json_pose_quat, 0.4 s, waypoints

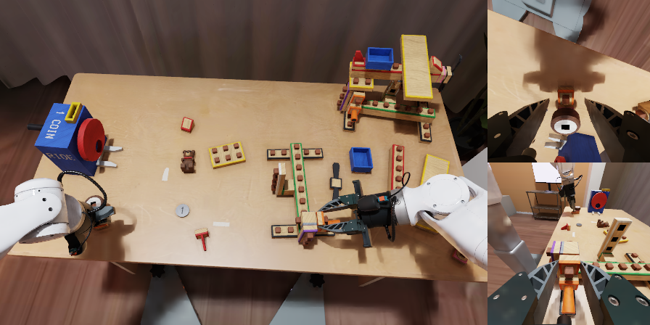R 354 -209 103, -5 87 -49, 100 8 3, 30. L 335 341 41, 24 8 -97, -32 95 0, 58. Camera 105 -46 829, 47 3 -88, 7 -100 0
{"right": {"position": [0.354, -0.209, 0.103], "rotation": [0.360, -0.580, -0.640, -0.352], "gripper": 0.030}, "left": {"position": [0.335, 0.341, 0.041], "rotation": [0.126, -0.162, 0.978, 0.020], "gripper": 0.058}}

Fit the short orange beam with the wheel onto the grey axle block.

{"right": {"rotation": [0.360, -0.580, -0.640, -0.353], "gripper": 0.000}, "left": {"position": [0.342, 0.343, 0.018], "rotation": [0.127, -0.162, 0.978, 0.024], "gripper": 0.059}}
